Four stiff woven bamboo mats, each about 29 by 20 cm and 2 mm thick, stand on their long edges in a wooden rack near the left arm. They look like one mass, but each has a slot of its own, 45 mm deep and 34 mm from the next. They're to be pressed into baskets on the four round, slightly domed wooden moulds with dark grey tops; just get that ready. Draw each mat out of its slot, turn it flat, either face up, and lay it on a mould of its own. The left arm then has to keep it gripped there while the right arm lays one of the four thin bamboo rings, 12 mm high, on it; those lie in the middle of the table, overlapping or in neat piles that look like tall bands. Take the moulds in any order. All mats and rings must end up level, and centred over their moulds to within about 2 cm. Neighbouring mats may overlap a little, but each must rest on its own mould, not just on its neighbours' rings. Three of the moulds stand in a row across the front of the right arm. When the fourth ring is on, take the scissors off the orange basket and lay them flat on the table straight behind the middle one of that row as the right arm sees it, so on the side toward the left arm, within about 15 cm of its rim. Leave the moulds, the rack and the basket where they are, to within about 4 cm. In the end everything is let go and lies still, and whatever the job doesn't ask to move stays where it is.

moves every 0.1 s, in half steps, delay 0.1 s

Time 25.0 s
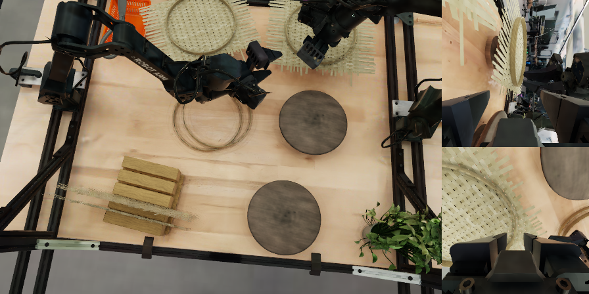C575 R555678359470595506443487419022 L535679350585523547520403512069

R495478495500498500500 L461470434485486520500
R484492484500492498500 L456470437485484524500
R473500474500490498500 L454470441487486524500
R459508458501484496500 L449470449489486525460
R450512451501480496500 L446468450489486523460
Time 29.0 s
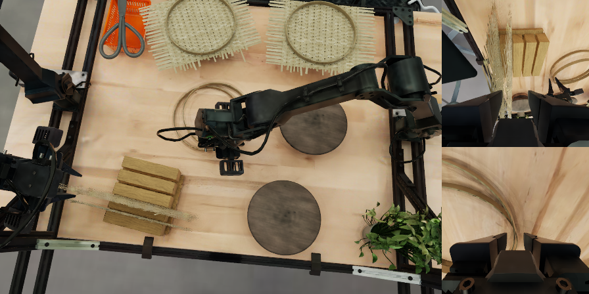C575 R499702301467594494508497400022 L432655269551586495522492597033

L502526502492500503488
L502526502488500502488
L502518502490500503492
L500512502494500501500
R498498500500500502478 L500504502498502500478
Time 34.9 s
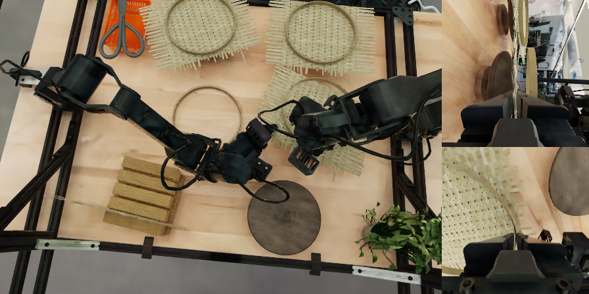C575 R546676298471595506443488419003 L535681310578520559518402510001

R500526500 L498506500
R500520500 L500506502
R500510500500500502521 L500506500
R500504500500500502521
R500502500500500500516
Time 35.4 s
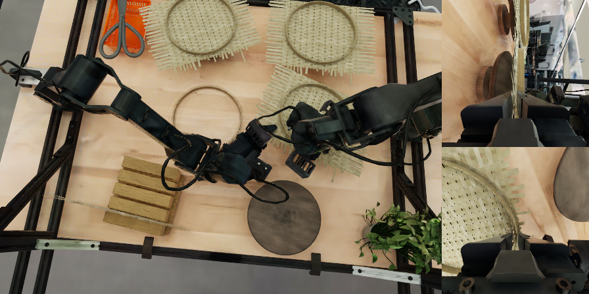C575 R546681298470595506443488419013 L535682310578520559518402510001

hold
hold
hold
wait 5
L500500500500500500540
L500500500500500500540
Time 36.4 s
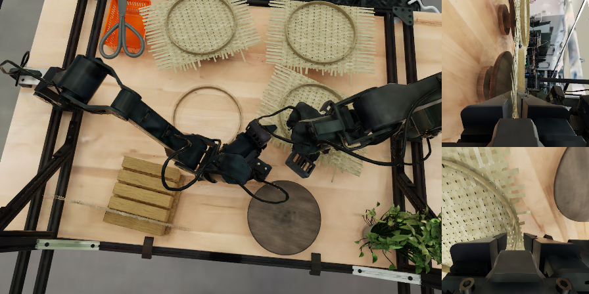C575 R546681298470595507443488419022 L535682310578520559518402509001

L500498500500500500540
L500496500500500500535
L500496500500500500522
L500498500500500500510
hold
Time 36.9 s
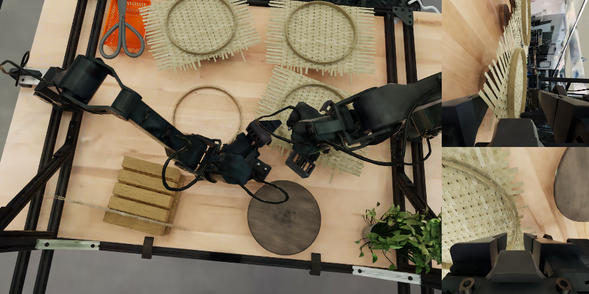C575 R546681298470595507443488419022 L535683310578521558520402509064

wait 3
L491500489
L485498476
L473500458
L465500447
L468494451496500499500
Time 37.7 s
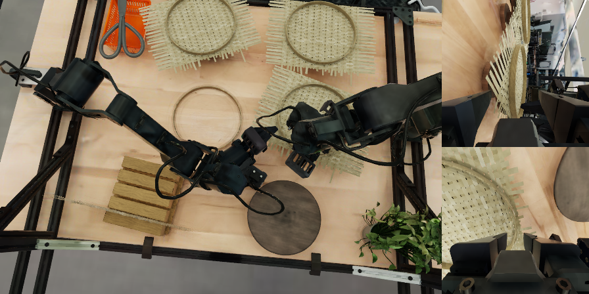C575 R546681298470595507443488419022 L531682304578521558520402509064

L477488462494500499500
L483472465478500495500
L481460461465502489500
R500486500 L480452455448498485500
R502476500 L480450455440496484500
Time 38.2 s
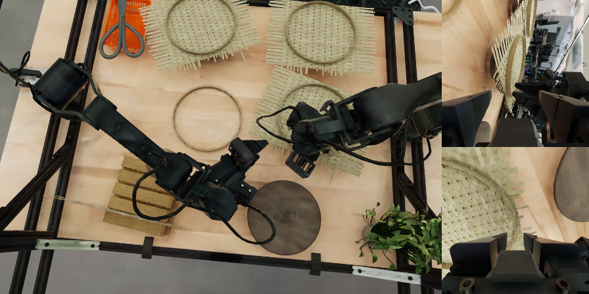C575 R546681298470595507443488419022 L526676293580526554514405526064

R498466500 L478450455433490485460
R498464500 L478454455433488485460
R478478497502486498500 L472450454433484489469
R458494496503474496500 L471450450433484491488
R430512494507458495500 L459446448434486497500
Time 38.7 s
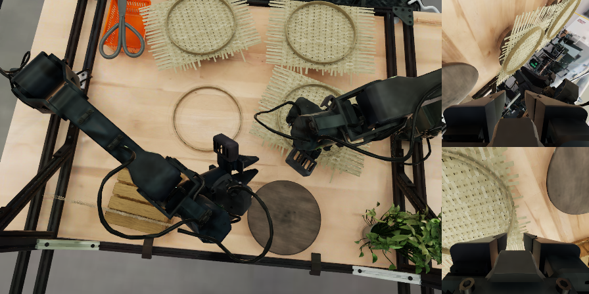C575 R544675298471595506447489416022 L520663282579544543497432574023

R415518490507448493500 L451442445431488501500
R404526491509442493500 L431440442434494511500
R402528493509440495500 L414442438439502518500
R403536501508440497500 L395452439450512525500
R406542505508440497500 L383462441457518530500
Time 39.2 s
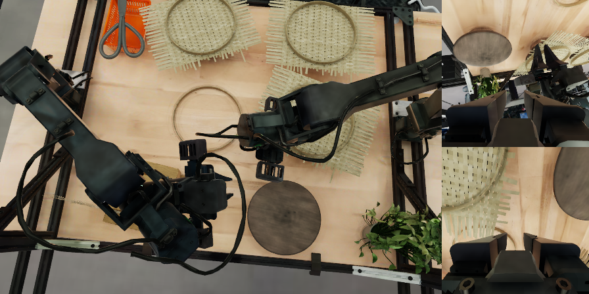C575 R521682296476597499490496401022 L504649267573566518494481598022

R415546515508444499500 L380486445473526533500
R423550520506446499500 L382502449483528532500
R441546520504456501500 L403518458494526525500
R455538520502466500500 L422524467500524518500
R472526514500478500500 L450520479501516510500
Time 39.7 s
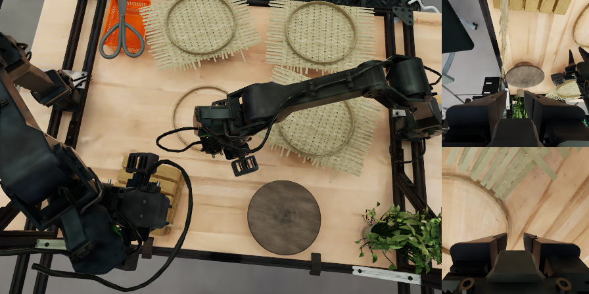C575 R503694300480598493534500406022 L477647254554583491516500599022

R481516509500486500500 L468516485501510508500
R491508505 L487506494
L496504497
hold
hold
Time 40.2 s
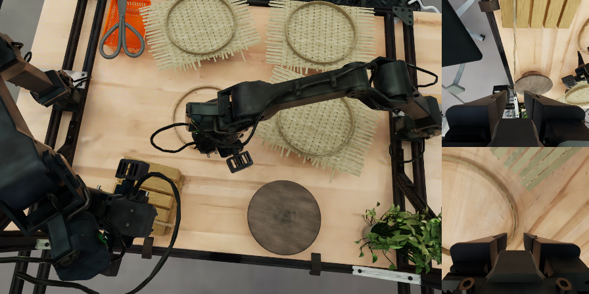C575 R500697301481598491541500409022 L471649252550586488523500597022

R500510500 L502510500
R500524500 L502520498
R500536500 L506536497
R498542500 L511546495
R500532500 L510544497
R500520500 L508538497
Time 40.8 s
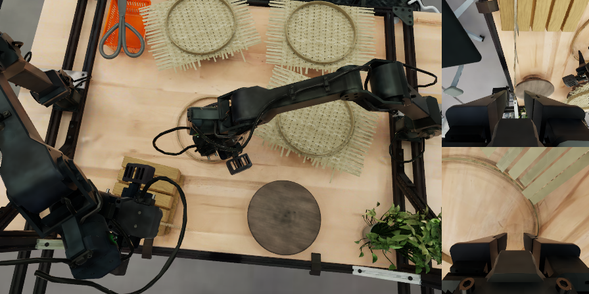C575 R500704301481598491541500409022 L473657252550586489522500598022

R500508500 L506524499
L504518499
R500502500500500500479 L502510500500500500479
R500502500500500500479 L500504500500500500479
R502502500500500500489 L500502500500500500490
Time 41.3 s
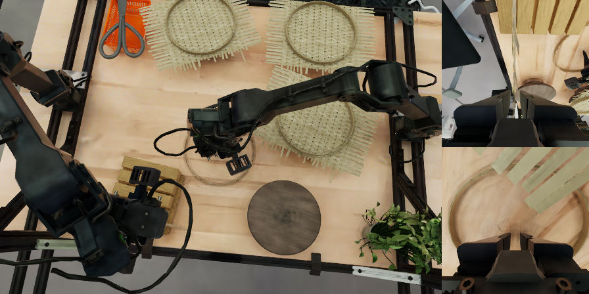C575 R500706301480598491541500409012 L474661251550586488522500598011

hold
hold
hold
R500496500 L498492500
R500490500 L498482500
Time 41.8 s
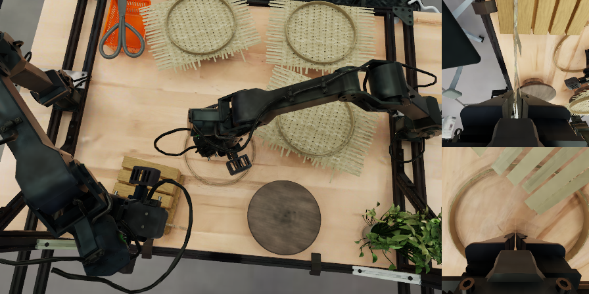C575 R500706301480598491541500409000 L474661251550586488522500598002

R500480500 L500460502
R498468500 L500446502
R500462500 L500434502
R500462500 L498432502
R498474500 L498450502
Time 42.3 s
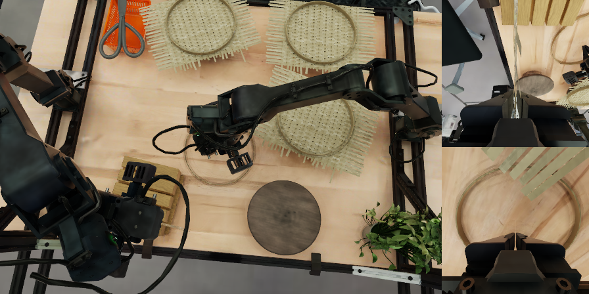C575 R500701301481598491541500409000 L474651251550586488522500597002

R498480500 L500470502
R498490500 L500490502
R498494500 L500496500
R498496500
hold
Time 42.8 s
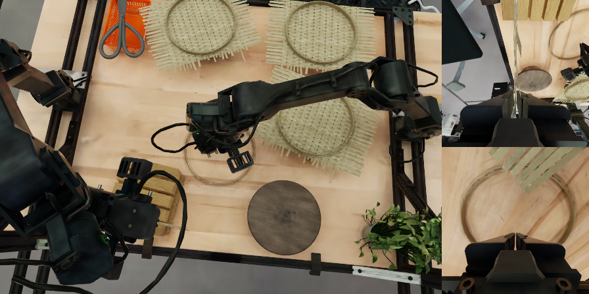C575 R500698301481598491541500409000 L474644252550586488522500597002

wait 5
R497500492500506502522
R497500481499512504522
R496500457499526508517
R492498438496538512500
R491498422496546518500
R491498420493550521500
